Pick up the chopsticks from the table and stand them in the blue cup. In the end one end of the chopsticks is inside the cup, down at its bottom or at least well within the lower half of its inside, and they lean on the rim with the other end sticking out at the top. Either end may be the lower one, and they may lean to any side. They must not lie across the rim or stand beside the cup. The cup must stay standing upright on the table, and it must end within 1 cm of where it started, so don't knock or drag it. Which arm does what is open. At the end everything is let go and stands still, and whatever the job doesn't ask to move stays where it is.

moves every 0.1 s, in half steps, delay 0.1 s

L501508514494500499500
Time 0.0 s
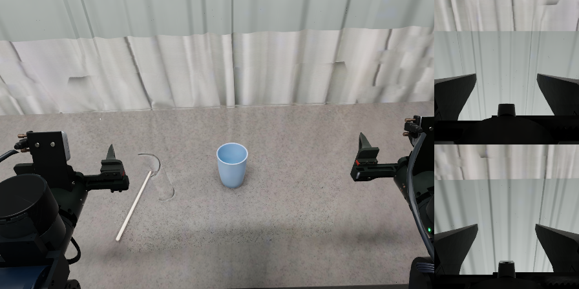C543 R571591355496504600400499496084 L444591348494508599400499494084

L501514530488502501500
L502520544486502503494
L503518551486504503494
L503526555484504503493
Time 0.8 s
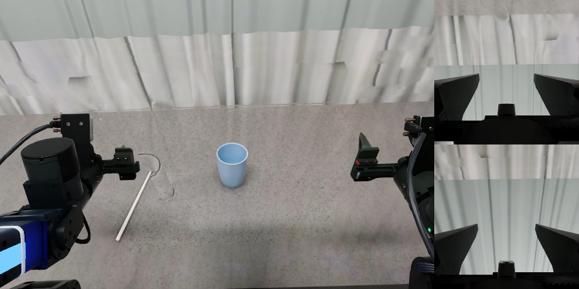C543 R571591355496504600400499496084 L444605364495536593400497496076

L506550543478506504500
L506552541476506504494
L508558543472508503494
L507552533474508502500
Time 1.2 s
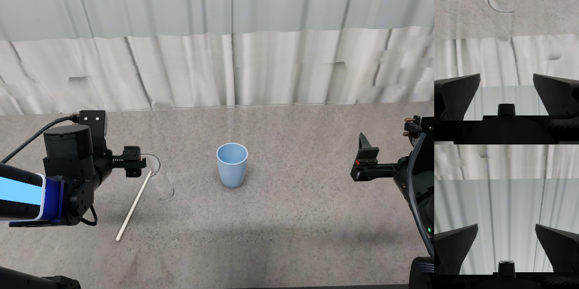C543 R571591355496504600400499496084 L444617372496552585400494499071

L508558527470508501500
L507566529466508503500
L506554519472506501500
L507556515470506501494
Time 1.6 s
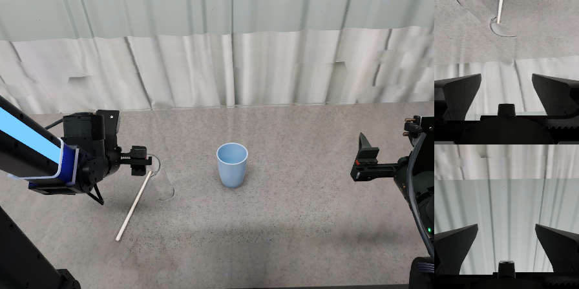C543 R571591355496504600400499496084 L445627377498567574400494503070

L506566521464508503494
L508574521455508504493
L509576515453508504500
L505572509453508504495
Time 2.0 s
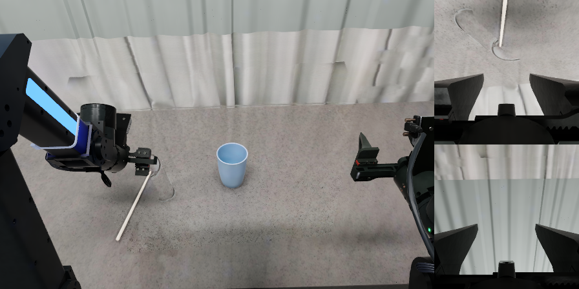C543 R571591355496504600400499496084 L445637382499581559400494507062

L504572502453508504500
L504568500453508504495
L504562496454508502500
L503542490468506501500
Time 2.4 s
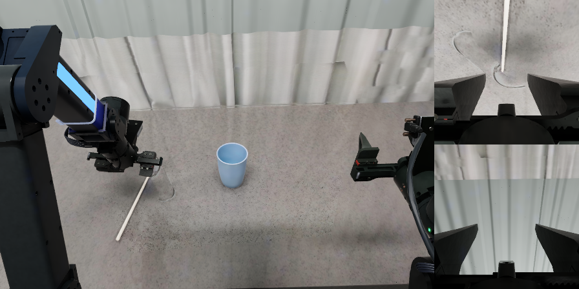C543 R571591355496504600400499496084 L445650386499595532401495513056

L503538486470506501500
L503538492470506501500
L505538490470506501500
L505528486478504502500
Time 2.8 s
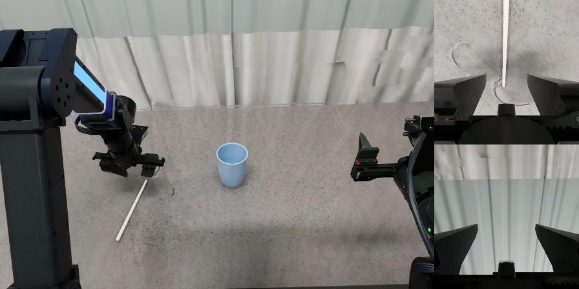C543 R571591355496504600400499496084 L445655386499598518401496516056

L503524486480504502494
L503524488480504502494
L503526488480504500500
L503526486480504500500
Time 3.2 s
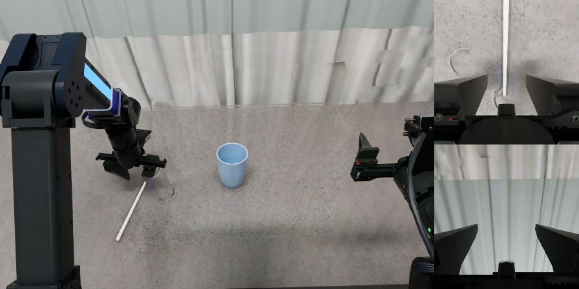C543 R571591355496504600400499496084 L445658386498600508402497517051

L503526486480504500500
L503522486482504500500
L503516486488504501500
L503510486492502499500
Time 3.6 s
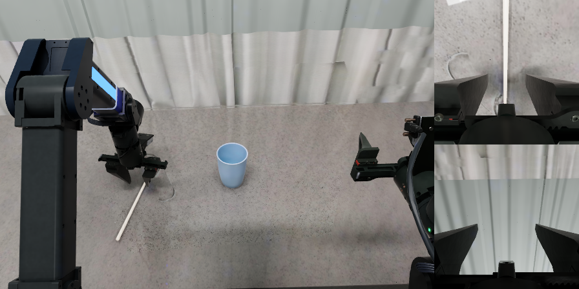C543 R571591355496504600400499496084 L445661385498600500402498519050

L503508490
L505510490
L503510490
L503508490
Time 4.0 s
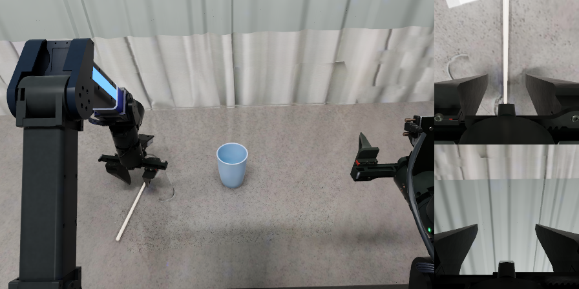C543 R571591355496504600400499496084 L445661385497600498402498519050

L504504496
L504502496
hold
hold
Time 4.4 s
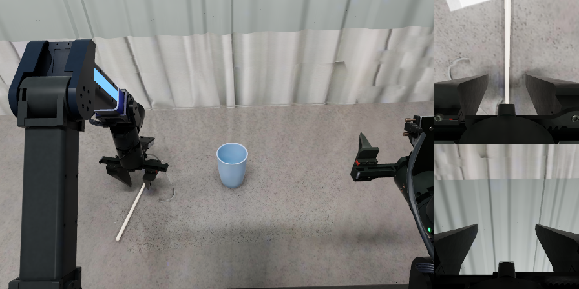C543 R571591355496504600400499496084 L446662384498600497402498519050

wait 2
L500506504502500500491
L499510508502500500491
L499510508502500500495
L497510506502500500491
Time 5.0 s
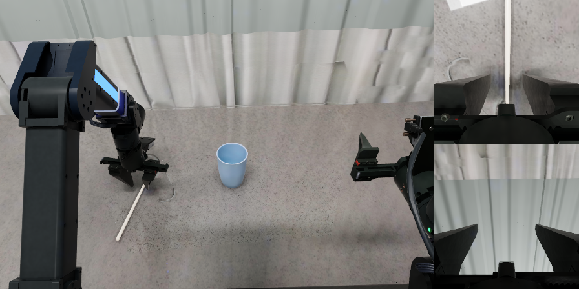C543 R571591355496504600400499496084 L446663384498600497402499519042

L497510510502500500491
L499510508502500500495
L497510506502500500491
L497512506502500500492
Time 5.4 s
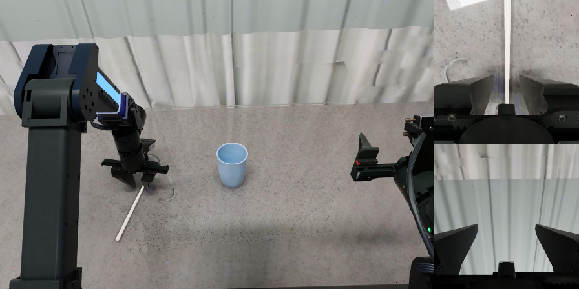C543 R571591355496504600400499496084 L446665385498600498402498520031

L498512504500500500495
L498510504
L497508506
L498510504
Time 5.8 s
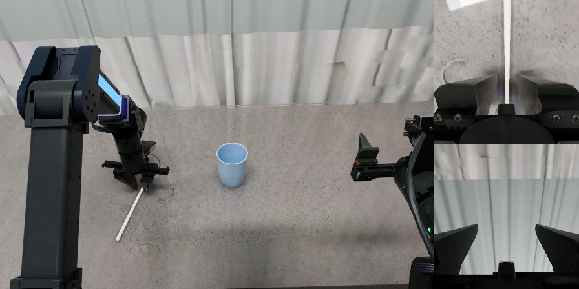C543 R571591355496504600400499496084 L446667385498600497402499520026

L498512504
L498514504
L500500500500500500500
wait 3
L500502500500500500473
L500502500500500500473
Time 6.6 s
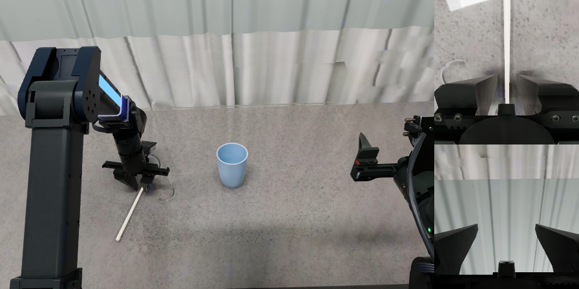C543 R571591355496504600400499496084 L446667385499600497402499520013

L498502500500500500487
L498502500500500500496
L498502500500500500496
L498502500500500500495
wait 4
L504478500504504496496
L510454503509508491496
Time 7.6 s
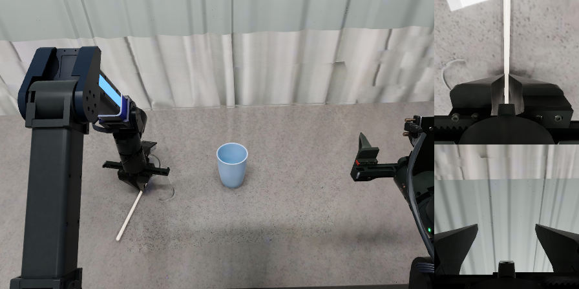C543 R571591355496504600400499496084 L446667385499600497402499520005

L527414509518516480496
L541384518525522472496
L557378519527524470496
L565384516525526470496
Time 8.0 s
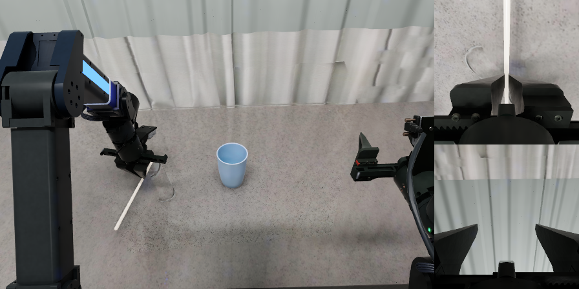C543 R571591355496504600400499496084 L451652387511599508405508530005

L575390513525526470496
L581392515525526468496
L585400516525526468496
L585406516525526468496
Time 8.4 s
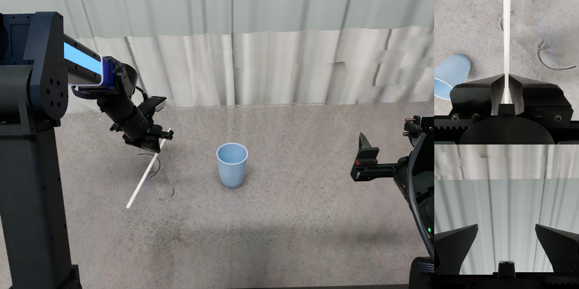C543 R571591355496504600400499496084 L465631390533592521415520548005

L585412518527526470496
L584414522529524468496
L582420522529524468496
L578424521529526468496
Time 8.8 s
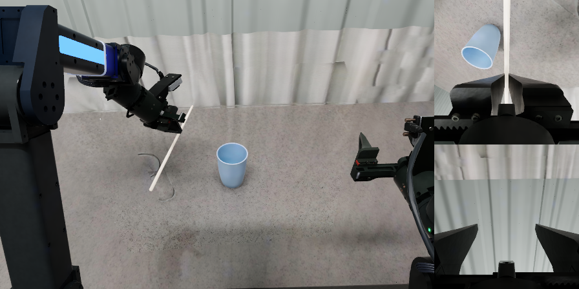C543 R571591355496504600400499496084 L478619393550582527425525561005

L576430521529526468496
L575434519531526469496
L573438517531526469496
L569444514531526469496
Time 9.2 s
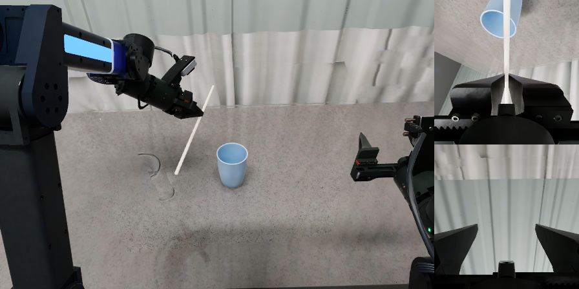C543 R571591355496504600400499496084 L491609396568566531440526576005

L567454512529526468496
L565458512529526468496
L561460510527526468496
L555462509527524468496
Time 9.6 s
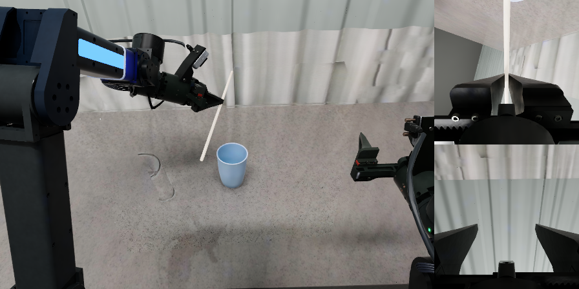C543 R571591355496504600400499496084 L504603399585544528460521589005

L538470505518518478496
L532474503514514483496
L532476503511510487496
L534476503511510487496
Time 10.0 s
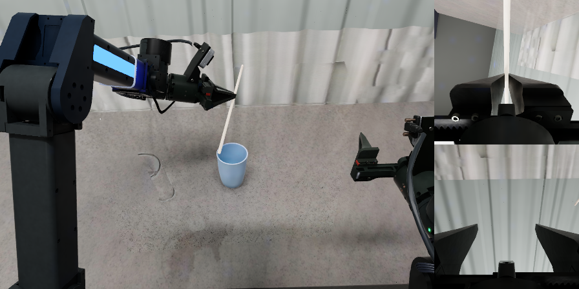C543 R571591355496504600400499496084 L510601401592532524469517594005

L524478502509508491496
L518480502505506494496
L518482504
L522484502
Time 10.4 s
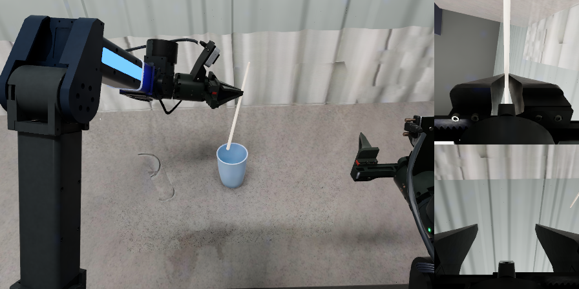C543 R571591355496504600400499496084 L513600401593528523472514595005

L520488502
L518486504
L514486503
L510488503
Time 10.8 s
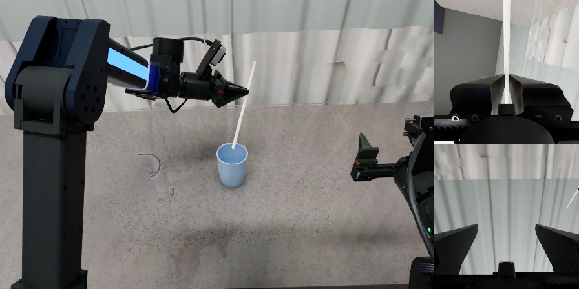C543 R571591355496504600400499496084 L517599401594528521474515595005

L506490503
L504488502
L504488502
L502488502
L504488502
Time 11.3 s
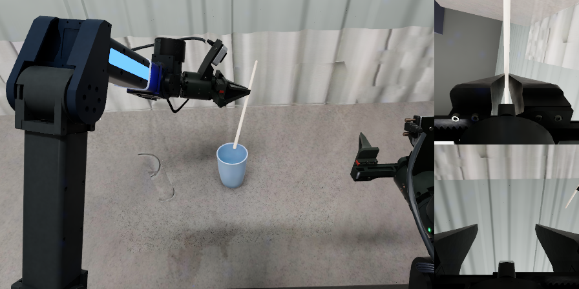C543 R571591355496504600400499496084 L517599402594528522474515595005

L502490502
L502492500
L500496500
hold
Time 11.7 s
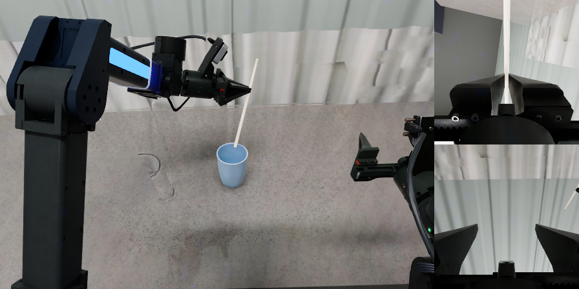C543 R571591355496504600400499496084 L517598402594528522474514595005

hold
L496524498
L492552497
L488576495
L486586495
L488570495
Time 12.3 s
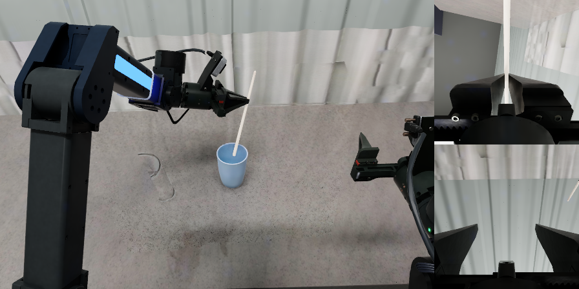C543 R571591355496504600400499496084 L516607401593528522473515595005

L492560495
L493552493
L493548493
L493542493502500498496
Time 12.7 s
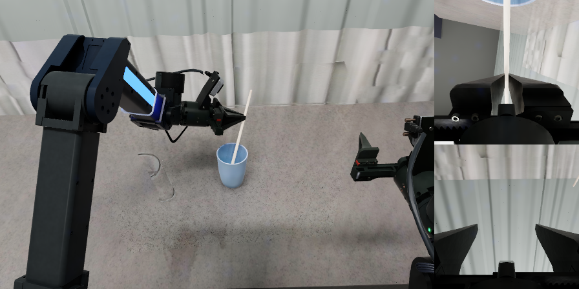C543 R571591355496504600400499496084 L515619401593528523473514595005

L494534495
L496526496
L494522495
L494522495
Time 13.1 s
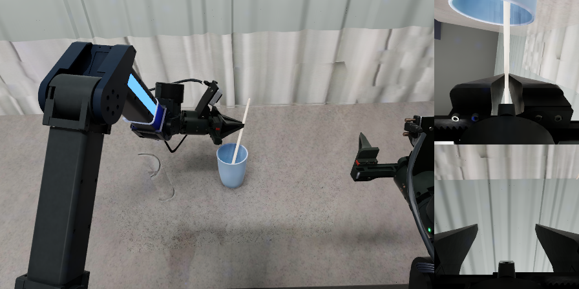C543 R571591355496504600400499496084 L514623400593527524472512595005

L494524495
L497524494
L497524494
L497520494
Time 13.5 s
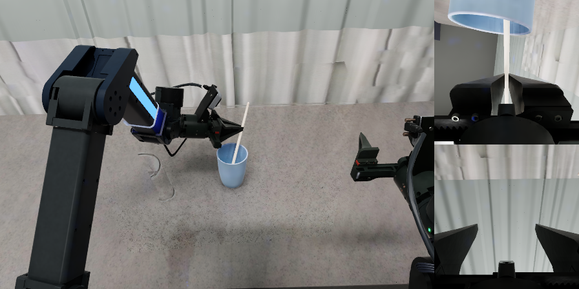C543 R571591355496504600400499496084 L514626400593527524472512595005

L497514494
L497508494
L497508494
L497508494
